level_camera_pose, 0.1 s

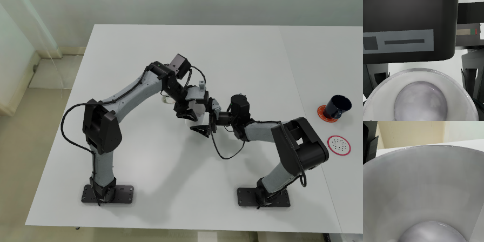R 52 750 445, -97 18 15, 16 4 99, 98. L 55 705 454, 62 78 -14, -20 -2 -98, 80. Camera 899, 0 87 50, 100 0 0
R513688361403518515516504599098 L514676363562578486480498402080

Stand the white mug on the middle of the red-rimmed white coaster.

R513687363404518519520502598098 L514676363562578486480498402073
